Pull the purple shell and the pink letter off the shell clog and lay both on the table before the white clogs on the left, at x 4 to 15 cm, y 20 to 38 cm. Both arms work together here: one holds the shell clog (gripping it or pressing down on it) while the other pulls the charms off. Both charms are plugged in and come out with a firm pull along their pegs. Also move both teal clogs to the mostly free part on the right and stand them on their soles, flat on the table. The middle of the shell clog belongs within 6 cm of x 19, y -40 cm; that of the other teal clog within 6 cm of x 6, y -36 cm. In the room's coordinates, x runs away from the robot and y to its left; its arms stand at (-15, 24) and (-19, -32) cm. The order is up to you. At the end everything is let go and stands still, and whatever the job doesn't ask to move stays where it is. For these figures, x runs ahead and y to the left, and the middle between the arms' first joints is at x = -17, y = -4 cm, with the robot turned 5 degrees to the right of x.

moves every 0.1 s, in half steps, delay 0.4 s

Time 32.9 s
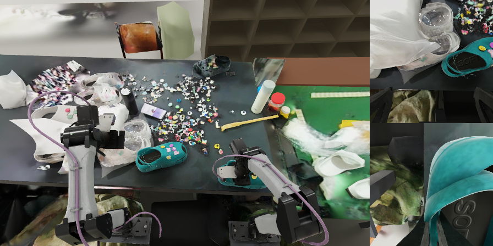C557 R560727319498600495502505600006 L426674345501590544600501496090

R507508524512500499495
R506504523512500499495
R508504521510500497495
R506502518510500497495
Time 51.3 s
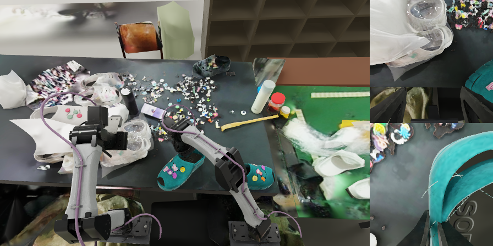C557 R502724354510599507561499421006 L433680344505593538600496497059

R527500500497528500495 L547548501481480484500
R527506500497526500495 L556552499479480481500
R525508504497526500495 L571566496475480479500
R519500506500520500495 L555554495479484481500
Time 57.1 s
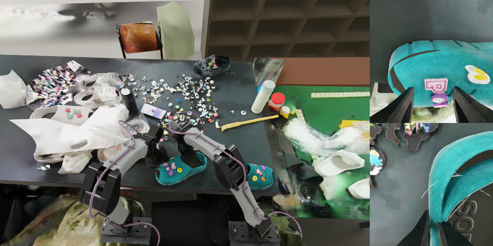C557 R507735354513599503532499405006 L475727338529596500589473537042

R506500501 L504510499
R506500501 L503510498
R506500501 L502508496
R506500501 L502508496
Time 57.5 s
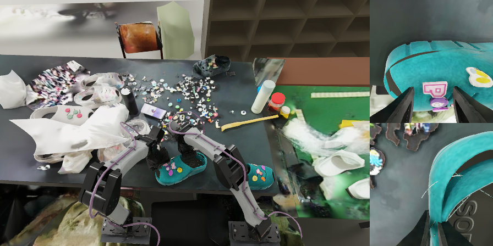C557 R507735354513599503532499405006 L476728338530595501589472537042

R504500502 L502508496
R503500500 L502508496
R504500502 L502508496
L502508496
L502506496
L502504496
L503504498
L503504498
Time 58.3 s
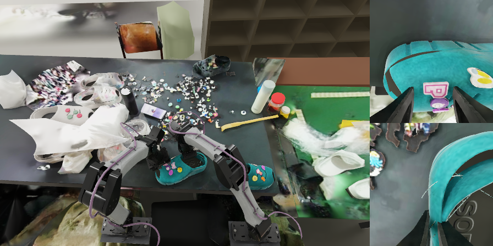C557 R507735354513599503531499405006 L476729338530595501588472537042

L503504498
L503504498
L502504496
L502504496
L500504497
L500504497
L502504496
L504506499
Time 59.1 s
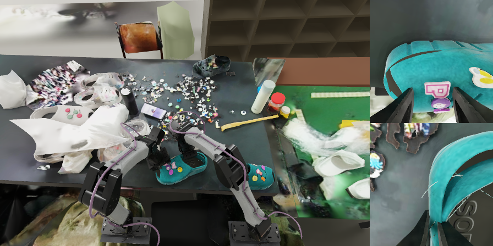C557 R507735355513599503530499405006 L476729339530595502588471537042

L507510503
L508512504
L510514507
L510514507
L509514506
L508514504498500501460
L508514504498500501460
R498500497 L504514502498500501475
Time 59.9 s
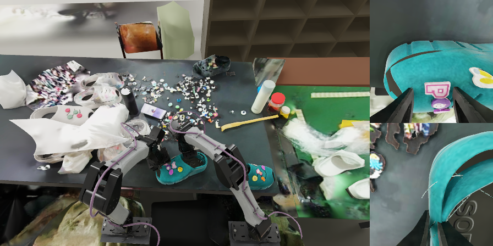C557 R508735355513599502530498405006 L476729339530595501588472537042

R495500496 L500516500497500502475
R498500497 L500516500497500502475
R498500497 L498510501
R498500497 L498506501
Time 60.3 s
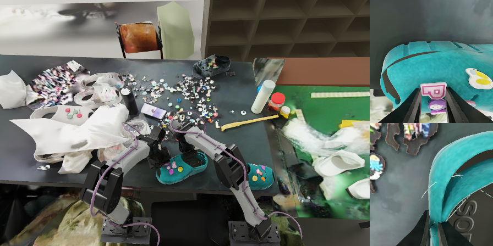C557 R508735355513599502530498405006 L477729340531595502588471537025

R497500495 L494496502
R495500496 L492486503
R498500497 L490476507
R496500498 L489466508
R497500495 L486458508
R495502496 L484448509
R498502497 L484442509
R497502495 L483442507
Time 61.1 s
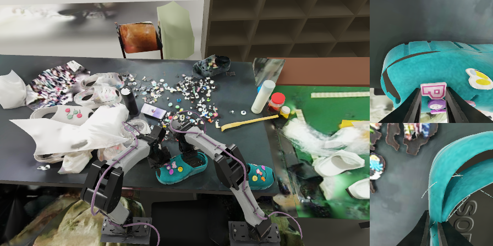C557 R508735355513599502530498405006 L477729340530595501588472537025

R497502495 L483448504
R497502495500494500495 L482450506
R497502495500492500495 L486452508506500498490
R497502495499492498495 L485452510508500497490
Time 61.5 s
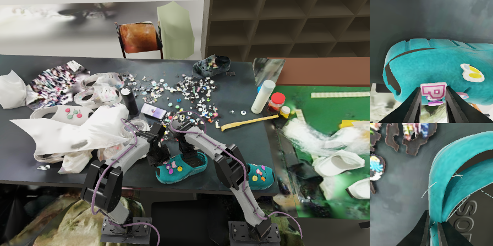C557 R508735355513599502528499404006 L476725340529596499589473538025

R497502495499492498495 L486450512508500497490
R497502495500492500495 L485446513509500496490
R497502495500492500495 L486450512510500497490
R497502495500492500495 L490456510510502497490
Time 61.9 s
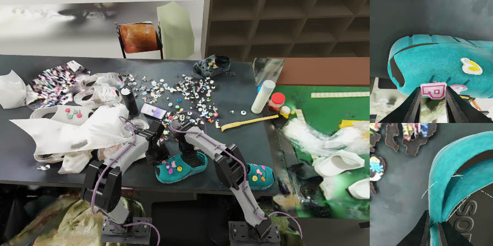C557 R508735355512599502527499404006 L475723340529596497589474538025

R497502495499492498495 L491462509509502499490
R497502495499492498495 L491464511509502499490
R497502495500492500495 L491464511510500497490
R497502495500494500495 L491466511510500497490
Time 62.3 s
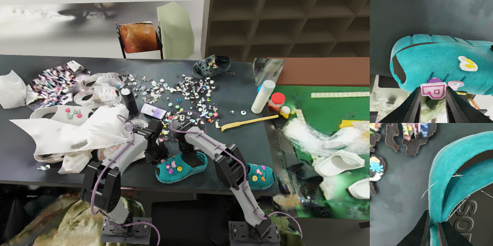C557 R508735355512599502527499404006 L475721340529596497589474539025

R497502495499494498495 L491466511510500497490
R497502495499494498495 L491466511510500497490
R497502495499492498495 L491466511510500497490
R497502495499492498495 L493470510509500499490
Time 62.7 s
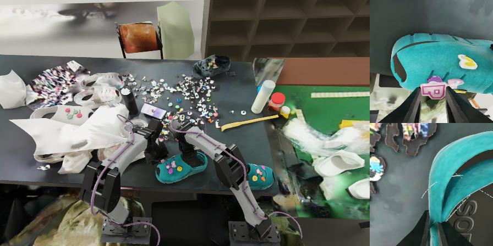C557 R508735355512599502527499404006 L475720340529596497589474538025

R497502495499492498495 L496480508
R497500495500492500495 L497494502
R497500495500494500495 L497502500
R497502495500494500495
R497502495499494498495
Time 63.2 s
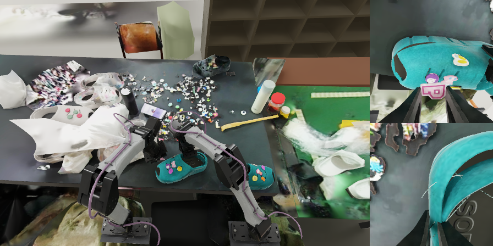C557 R508735355512599502527499404006 L474716341530595501588472537025

R497500495500494500495
R498500497500494500495
R499502496499494498495
R497502495500494500495
R497502495500494500495
R497500495500494500495
R499500498500496500495 L482504498502504503490
R500500500500500500495 L467508494507506507490
L440514488511512512490
L422522480514518517490
L417524480517520517490
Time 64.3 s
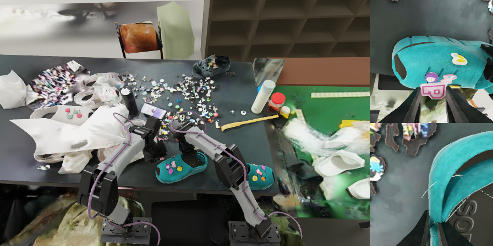C557 R508735355512599502527499404006 L474716341530595501588472537025

L416528481519524521490
L417528483522526521490
L414530485522526521490
L437524491517522517490
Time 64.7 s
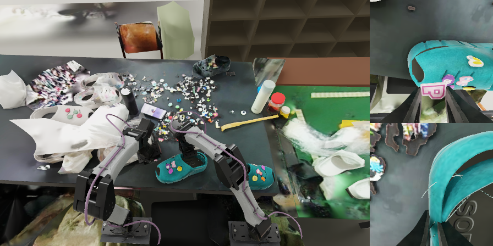C557 R508735355512599502527499404006 L465717340526597504591474532025

L441532493517522517490
L441542493517524517490
L427552488520524518490
L445538495516518516490
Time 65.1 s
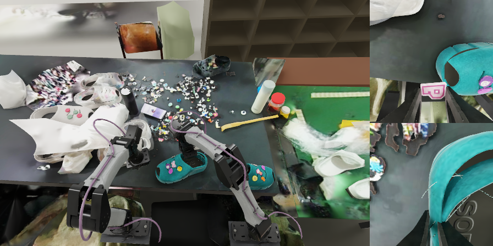C557 R508735355512599502527499404006 L451721336517598510596481522025

L451540500519520516490
L449546504520522515490
L436558496522522517490
L436560496520522518490
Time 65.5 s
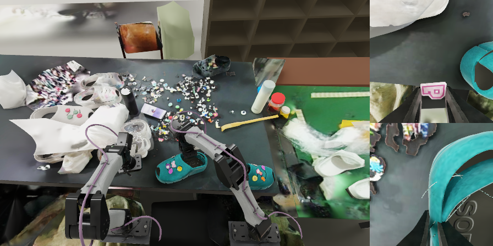C557 R508735355512599502527499404006 L441726333511598515598487513025

L447554505522522517490
L462542512521520512490
L473538514517516510490
L482536516515512507490
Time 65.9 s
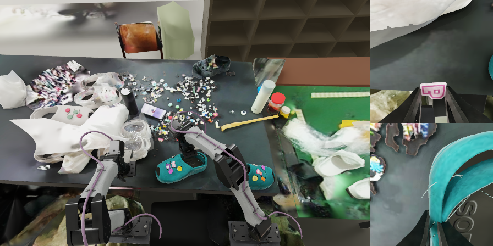C557 R508735355512599502527499404006 L432734331506598520600493505025

L489536513510508503490
L493536507506504501490
L496532505
L498530504
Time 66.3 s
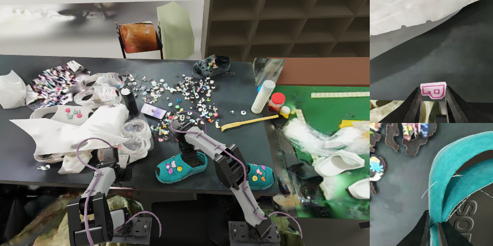C557 R508735355512599502527499404006 L425740330502596526600499497025

L498528501
L503524500
L504524499
L503526498
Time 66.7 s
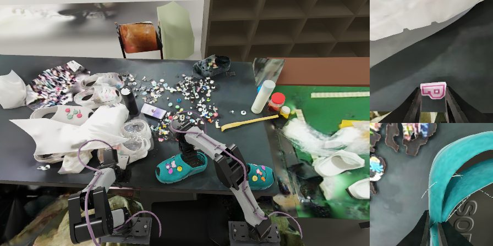C557 R508735355512599502527499404006 L424744332501596528600501495025

L504524495
L504518495
L505514497500502497515
L508512497500502497515
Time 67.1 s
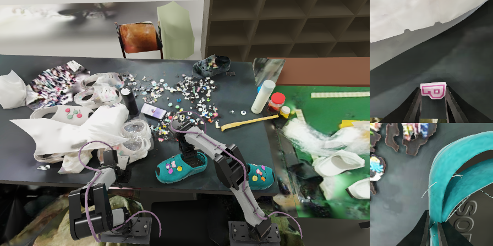C557 R508735355512599502527499404006 L423747332500596529600501495025

L508514494500500497513
L507512495
L508512494
L508512494
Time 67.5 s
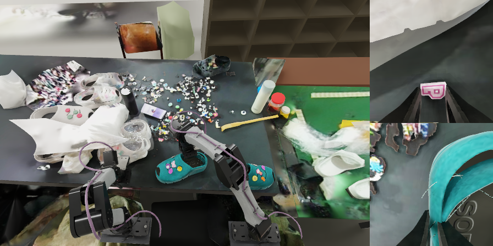C557 R508735355512599502527499404006 L422748332500596529600501495032

L508512494
L508512494
L508512494
L508512494
